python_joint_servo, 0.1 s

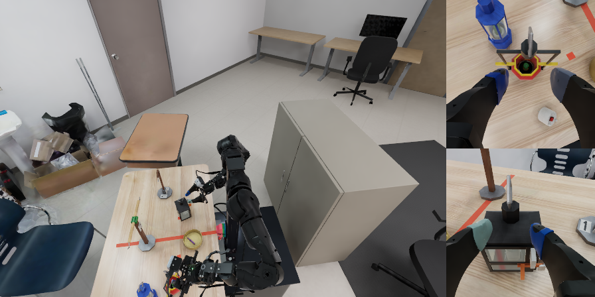R joints -27 31 -21 85 22 -3 44, 232 -152 128, 93 33 -17, 34 -94 1, 43. L joints 48 -75 -20 112 -66 -3 17, 269 257 206, 65 -27 -71, -38 -92 0, 43. Camera 123 560 1116, -10 -74 -66, -99 13 0
right.servo_j([-0.478, 0.541, -0.367, 1.477, 0.376, -0.052, 0.761])
right.gripper.move(0.043)
left.servo_j([0.842, -1.310, -0.342, 1.962, -1.144, -0.056, 0.302])
left.gripper.move(0.043)

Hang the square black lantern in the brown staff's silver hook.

left.servo_j([0.835, -1.315, -0.342, 1.950, -1.153, -0.064, 0.301])
left.gripper.move(0.044)
